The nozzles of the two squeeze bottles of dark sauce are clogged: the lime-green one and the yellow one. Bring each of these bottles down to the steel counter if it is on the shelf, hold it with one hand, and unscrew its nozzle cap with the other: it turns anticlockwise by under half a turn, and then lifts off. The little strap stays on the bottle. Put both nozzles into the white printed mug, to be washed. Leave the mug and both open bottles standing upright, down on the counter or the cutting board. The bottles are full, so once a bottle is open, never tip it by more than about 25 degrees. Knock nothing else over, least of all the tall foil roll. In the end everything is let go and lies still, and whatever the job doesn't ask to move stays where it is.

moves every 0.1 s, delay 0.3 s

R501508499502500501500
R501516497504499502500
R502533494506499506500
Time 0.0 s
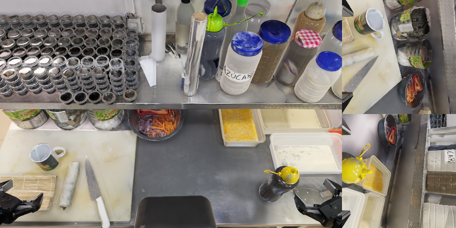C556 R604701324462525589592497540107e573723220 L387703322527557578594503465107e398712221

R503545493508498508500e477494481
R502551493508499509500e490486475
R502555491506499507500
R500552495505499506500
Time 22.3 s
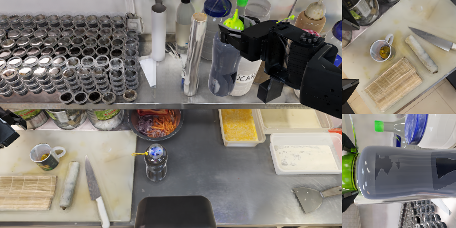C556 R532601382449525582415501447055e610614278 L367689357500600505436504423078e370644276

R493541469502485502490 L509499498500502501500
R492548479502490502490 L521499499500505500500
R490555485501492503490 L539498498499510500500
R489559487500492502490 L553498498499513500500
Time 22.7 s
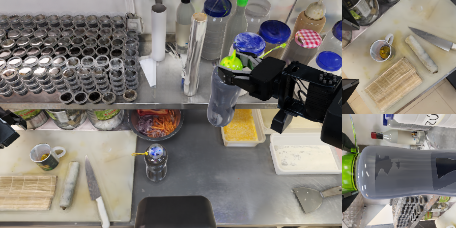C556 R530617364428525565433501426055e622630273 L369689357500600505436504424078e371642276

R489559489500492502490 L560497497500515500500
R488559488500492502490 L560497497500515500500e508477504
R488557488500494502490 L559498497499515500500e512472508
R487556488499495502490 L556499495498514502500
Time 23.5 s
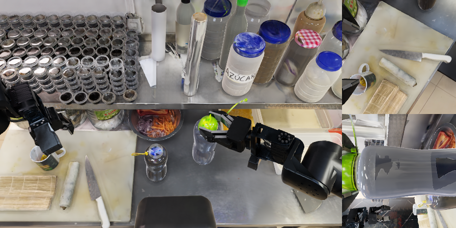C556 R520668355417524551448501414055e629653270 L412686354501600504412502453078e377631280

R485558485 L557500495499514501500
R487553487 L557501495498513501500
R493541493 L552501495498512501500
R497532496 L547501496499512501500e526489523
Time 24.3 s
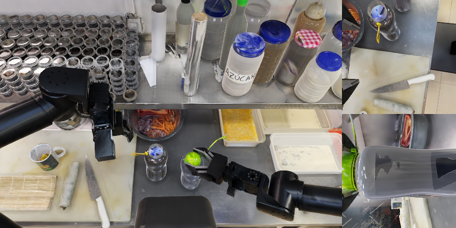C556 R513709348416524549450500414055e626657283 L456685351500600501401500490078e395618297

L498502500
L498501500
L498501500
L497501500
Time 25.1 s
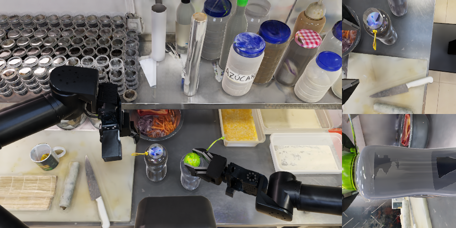C556 R513709348416522549450500413055e625658284 L458685351500600500400500491078e397617299

R500500500500500500540 L508500500500501500500
R500500500500500500540 L515500499500503500500
R500499501500500500540 L532501498501505501500
R500498501500500500523 L545501498501506500500
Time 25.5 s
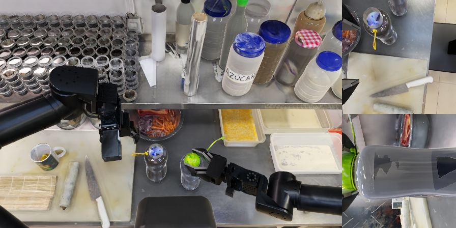C556 R513709348416522549450500413064e625658284 L459685350500600500400500491078e399616300

R500499500500500500511 L552500496500508500500
L553501497500508500500
R499508500 L555501497500508500500
R499517501 L555501497500508500500e538506523
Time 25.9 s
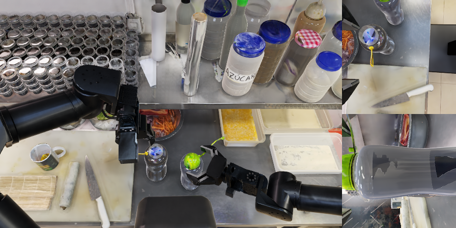C556 R513709348416523549450500413106e625658285 L475685349500600500400500499078e409614305

R500534501 L555501497500508500500e538510523
R499544500 L556502496500509500500
R499548498 L548501497500507500500
R498546498 L540500497500506500500
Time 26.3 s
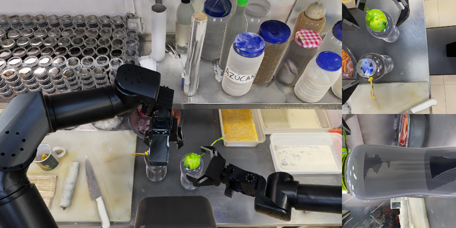C556 R512714349415521549450501413107e623660289 L497685347500600500401500511078e425613312

R499534498 L527500498500504499500e516516513
R500523498 L518500498e507517512
R500511500499500500461 L509501499
R500504500500500500461 L503500500
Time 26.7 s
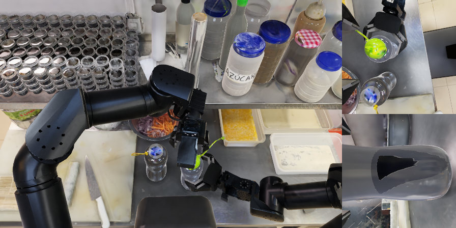C556 R512731348415522548450500413107e618665297 L514686346499600501402499520078e437617317

R500500501500500500470
R500500500500500500486 Le499505503
R500500500500500500486 Le499505503
R500500500500500500486
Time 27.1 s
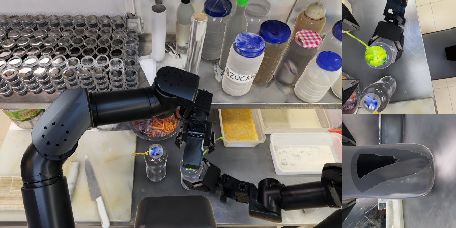C556 R512733348415522548450500413082e617667299 L516686346500600500402500520078e438620319

hold
hold
L499509500
L499518500
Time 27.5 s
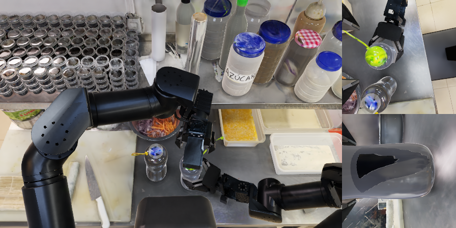C556 R512734348415523548450500413082e617667299 L516686346500600500402500520078e438621320

L498534499499501501500
L496546499e496527514
L497547497e495530515
L500542495
L501529497499500500493
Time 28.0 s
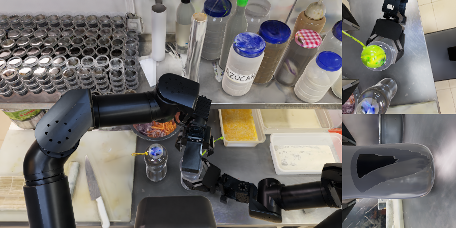C556 R512734348415523548450500413082e617667299 L515698347500600502402499520078e438625322

L499520498499500501493
L500510499499500500468e497515505
L499505499500500500471e495515505
L501501498499490499482
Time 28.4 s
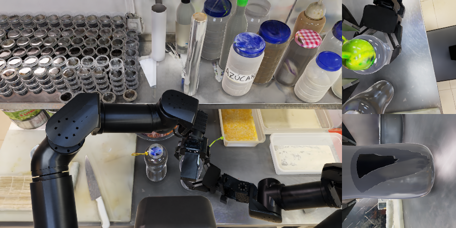C556 R512734348415523548450500413082e617667299 L515710346500600500402500520073e437633326

L500500499499481500488
L500500499500470500488
L500499499500462500488
L499499498501460501490e501500500
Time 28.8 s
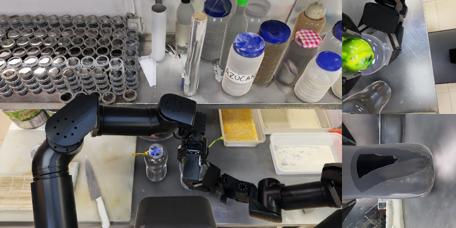C556 R512734348415523548450500413082e617667299 L515711346500600500400500506057e435635327

L499499498501460501490e506504502
L501499498500460500490
L501499498500460500490
L501499499500461500490
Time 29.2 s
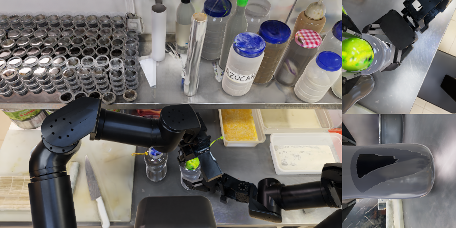C556 R512733348416523549450500413082e617667299 L515711346500600500415500447057e437634326

L501500498500462500490
L502500499499472500490
L502501499499482499490
L502501499500491499514
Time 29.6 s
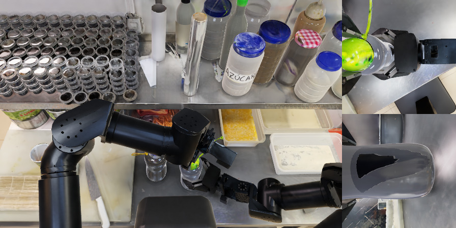C556 R512733348415523548450500413082e617667299 L515710346499600501459501409057e443637327

L502500499499498500513
L502500499499500500509
hold
hold
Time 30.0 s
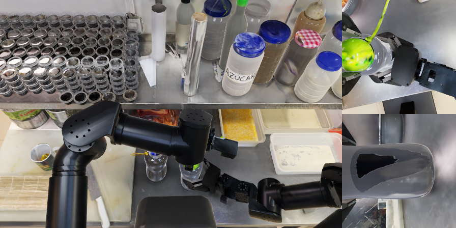C556 R512733348415523548450500413082e617667299 L515711346499600500474500403066e446641328

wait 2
L500490500
L500481500
L501479501501500500496
L501481501
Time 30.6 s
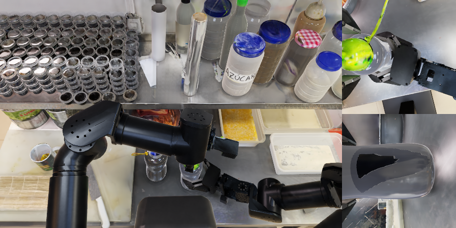C556 R512734348415523548450500413082e617667299 L515710345499600500474499403068e447640328

L501489500500500499460e500481493
L500494500500500499460e500484494
L498496504501499501460
L499498501500500500466
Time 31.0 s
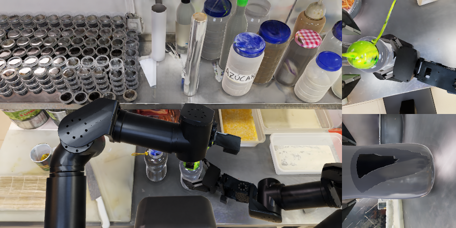C556 R512734348415523548450500413082e617667299 L516703345500600499474499403053e447635327

L500499500500500500478
L499499500500500500492e501490496
L499488500500500500492e501481491
L499476500500500501492
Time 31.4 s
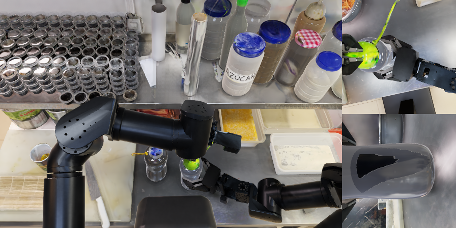C556 R512734348415523548450500413082e617667299 L515702346500600500474500403010e447630325

L500474500
L500476500
L500487501
L500495502
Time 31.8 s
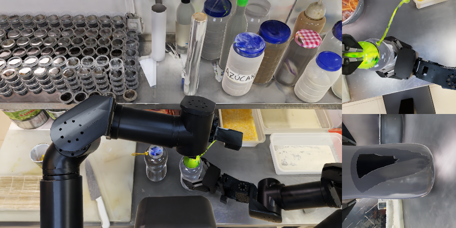C556 R512733348415522548450500413082e617667299 L515695345499600499474499403010e447625322

hold
hold
R500500500500500500525 L491494501
R500500500500500500525 L483488502
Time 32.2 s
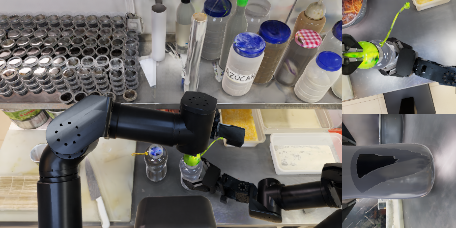C556 R512734348415522548450500413082e617667299 L515692345499600500474500403010e446622320

R500500500500500500519 L463490505501503499492
R500499500500500500505 L447494507501506500492
R509496495 L435497507501506501492
R518494490 L434499506501507500492
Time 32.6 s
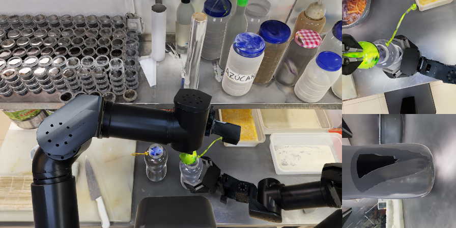C556 R512734348415523548450500413107e617667298 L508689346500600500472500404010e438620318

R531491485 L434501506501508500492
R538488481 L434501506501507500492
R532489487 L434504505500506500492
R522491494 L435506506500506500492
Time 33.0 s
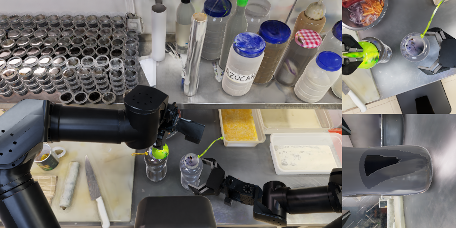C556 R518731343415523547452499413107e622666290 L482688351499600502461502408010e414619311

R510494498 L436512505500504500492
R503498501 L437516504500503499492
L438519504499503499492
L439519504499503499492
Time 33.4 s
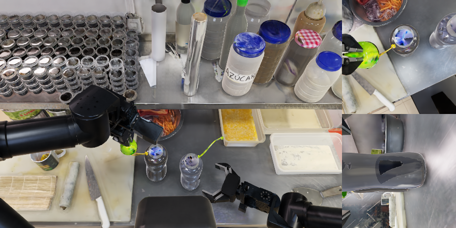C556 R528728339416522549450499413107e628665275 L455690354498600504452503412010e392625299

L439518505500502498492
L439518506500502498492
L439518506500502498492
L439518506500502498492
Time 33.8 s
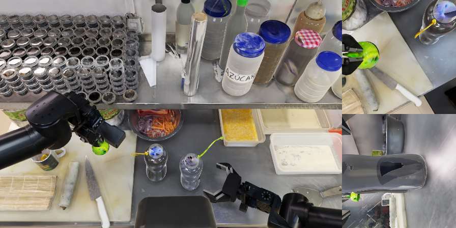C556 R528728339416522549450500413107e628665274 L429697357498600504446503416010e378636288

L438519506500502498492
L439519506500503499492
L439519506500503499492
L439519506500502498492
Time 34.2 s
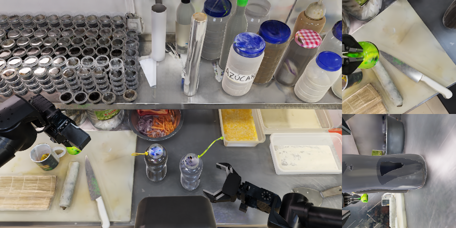C556 R527728339415522548450500413107e628665274 L403704360499600505441503419010e371646280

L443518506500501498492
L448516505500502499492
L464511504
L477507502
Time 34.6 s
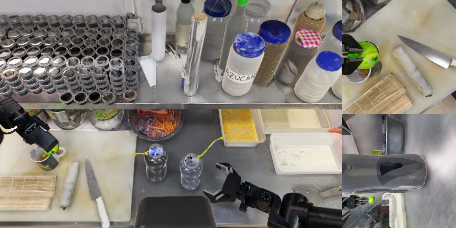C556 R527728339415522548450500413107e628665275 L378712364500600506437504422010e371650280

L492503502
L499501501
L502500501
L502500501
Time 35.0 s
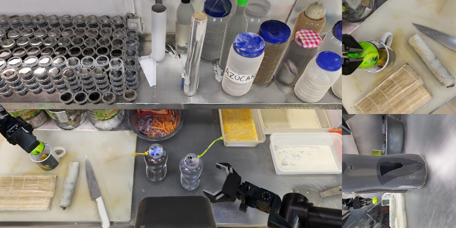C556 R527728339415522548450500413107e628665275 L367715365499600505437504423010e372649284

L502500501
L502500500
hold
hold
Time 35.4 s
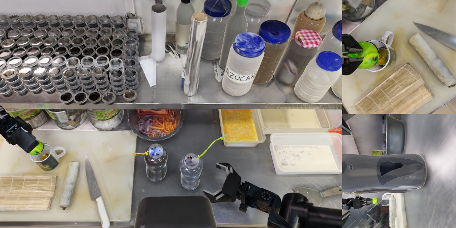C556 R527728339415522548450500413107e628665275 L367715365499600506436504423010e372649284

hold
L501510500
L501520500
L500532498
L500538498
L500537497
L500534497
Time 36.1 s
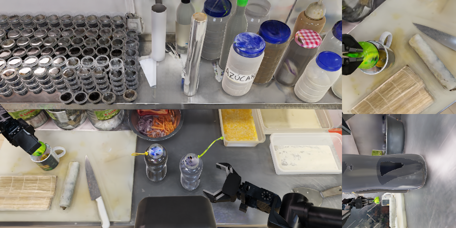C556 R527728339415522548450500413107e628665275 L368722366501600507437506423010e372651285

L499525498
L498518498
L498509500499500501514
L498503499499501501509
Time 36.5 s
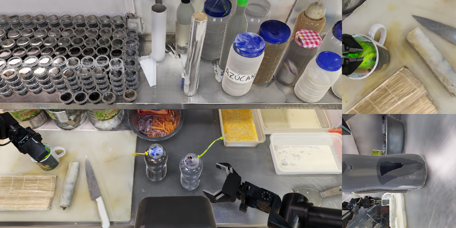C556 R527728339415522548450500413107e628665275 L368735365501600506436505423010e373653287

L499500500500501501506
hold
hold
hold
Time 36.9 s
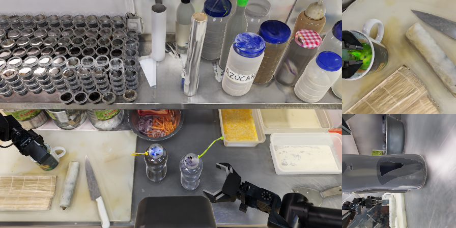C556 R527728339415522548450500413107e628665275 L368737365500600505436504424018e373654288

hold
L499490500
L500480500
L501462499
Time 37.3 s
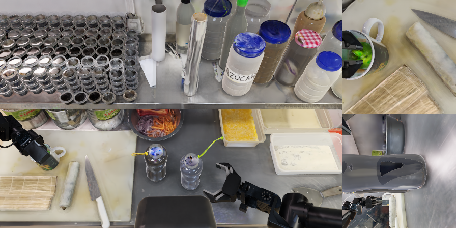C556 R527728339415522548450500413107e628665275 L368737365500600505436504424018e373653287

L502449498
L502447496502500499518
L502451491502500499518
L502465493502500499517
